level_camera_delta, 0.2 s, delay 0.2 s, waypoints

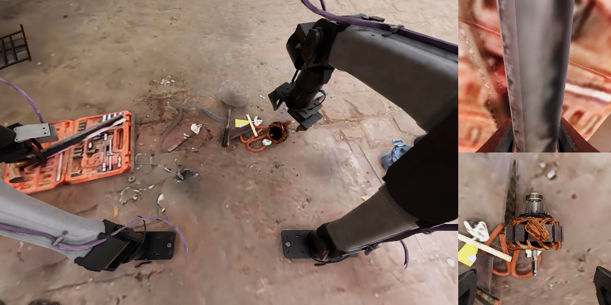R 178 427 289, -1 100 2, 61 2 -79, 89. L -583 482 189, 1 100 -7, 56 -6 -83, 30. Camera 554, 0 92 38, 100 0 0

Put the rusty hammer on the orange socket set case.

R496523499496500499501 L487481500505502500470
